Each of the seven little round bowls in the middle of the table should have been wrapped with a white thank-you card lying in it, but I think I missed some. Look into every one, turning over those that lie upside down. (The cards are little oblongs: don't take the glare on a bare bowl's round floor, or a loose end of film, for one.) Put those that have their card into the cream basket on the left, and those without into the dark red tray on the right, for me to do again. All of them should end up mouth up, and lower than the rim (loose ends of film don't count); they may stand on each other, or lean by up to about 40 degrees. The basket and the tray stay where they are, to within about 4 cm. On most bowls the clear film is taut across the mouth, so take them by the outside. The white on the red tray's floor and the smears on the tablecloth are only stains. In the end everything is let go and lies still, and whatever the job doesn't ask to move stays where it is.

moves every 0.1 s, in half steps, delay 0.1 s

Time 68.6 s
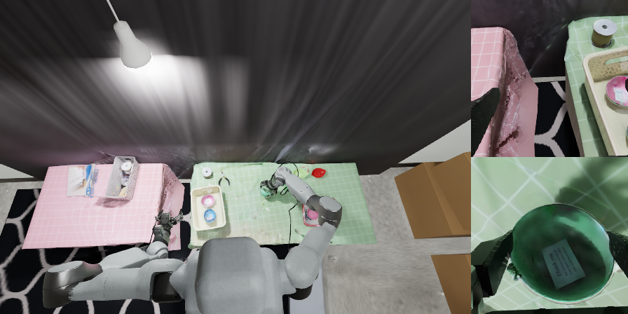C566 R544877354477597493583515446078e599753292 L405826317498564577600500503100e354709230

R389432488527464506490
R376460483533454505490
R369472474531452504490
R369474474531452504490
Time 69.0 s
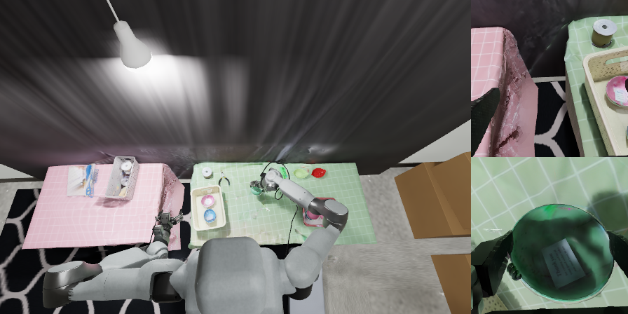C566 R525865354476597507593525474078e602753289 L405826317498564577600500503100e354709230

R367474476533452503490
R374474478533452503490e471522510
R371474476533452503490e465524513
R375476475533454503490
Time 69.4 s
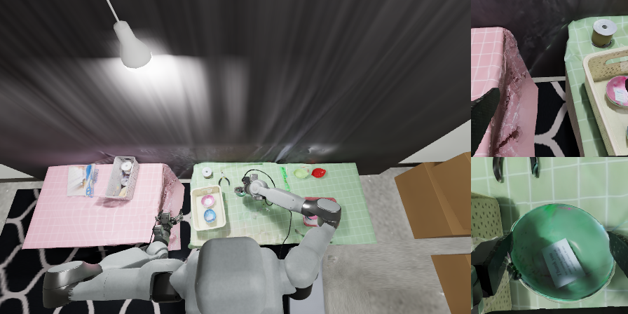C566 R499860351470593522595527515078e596756292 L405826317498564577600500503100e354709230

R375476475533454503490
R378476479533454501490
R376476481533454501490
R378476481533452501490
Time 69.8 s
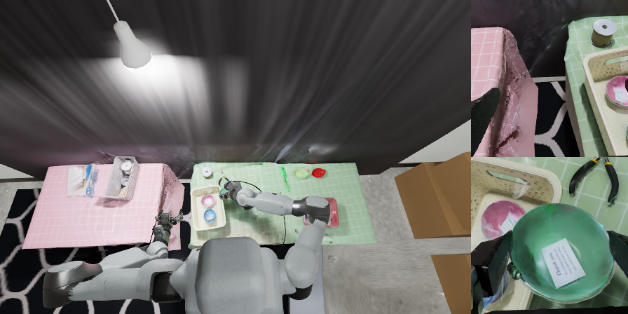C566 R473855347459585532583520552078e587759297 L405826317498564577600500503100e354709230

R382482482533454501490
R385486486535454501490e435512523
R413540488526466500490e434532505
R444596492514478500490
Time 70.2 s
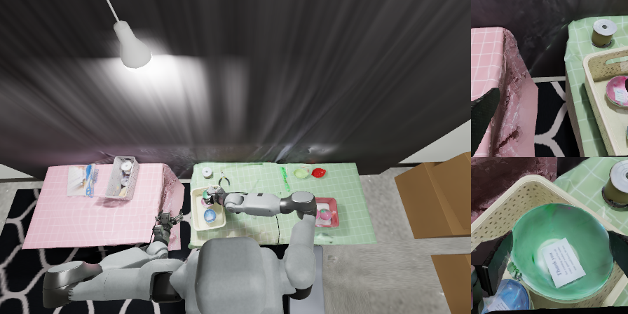C566 R447851344446575537560504580078e574761303 L405826317498564577600500503100e354709230

R485624494506490497490
R507614505
R513582504e476538471
R510550503e486530476
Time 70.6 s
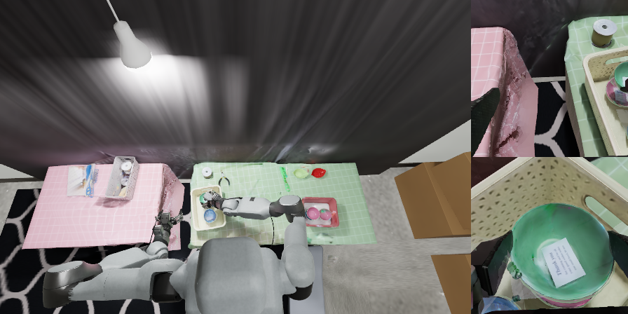C566 R442871342443574536554500584078e564768301 L405826317498564577600500503100e354709230

R505526503
R501514504
R500506502
hold
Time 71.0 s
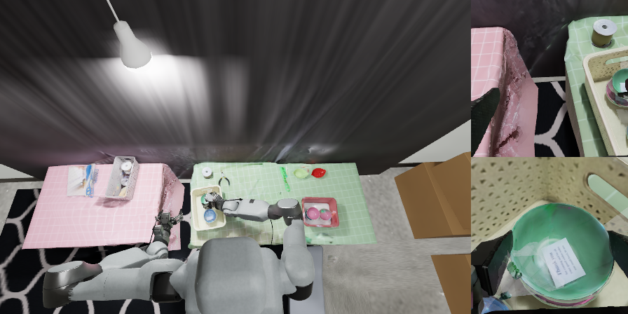C566 R443876343443574536554500584078e562772298 L405826317498564577600500503100e354709230

hold
hold
R500500502500500500523
R502498500500500500523
R502490500500500500518
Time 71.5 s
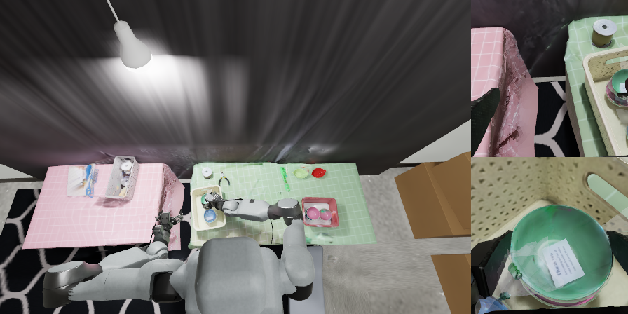C566 R443876343443574536554500584088e562771298 L405826317498564577600500503100e354709230

R506486499500500500506
R514466496
R519450493
R517432490e550486495
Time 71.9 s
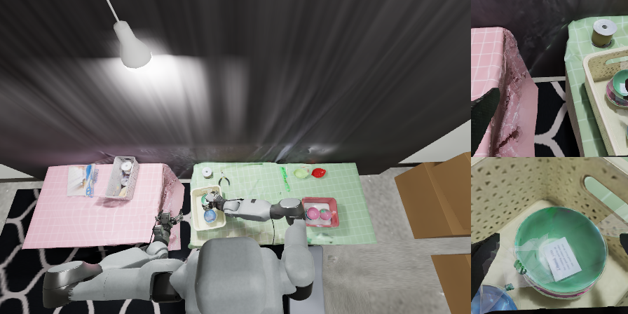C566 R445872342444574536554500584099e566770298 L405826317498564577600500503100e354709230

R518424485e553486492
R516432484
R512442486
R507460493
